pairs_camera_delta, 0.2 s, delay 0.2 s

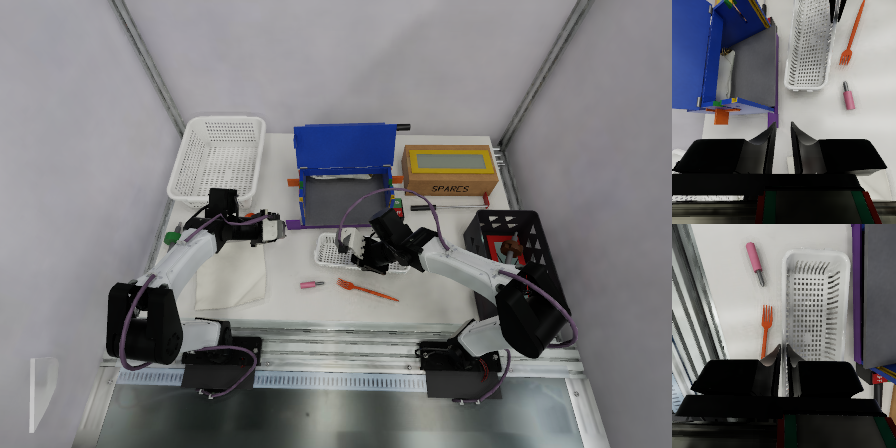R 74 114 951, -60 27 76, 15 -89 44, 7. L -144 18 945, 84 3 54, 4 99 -11, 20. Camera 960, 0 -51 -86

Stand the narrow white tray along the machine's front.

R: position x=-27 y=-25 z=-3 rotation rx=+2.4 ry=-9.6 rz=-5.5 grip=-7 | L: position x=+0 y=+0 z=+0 rotation rx=+0.0 ry=+0.1 rz=+0.0 grip=+1
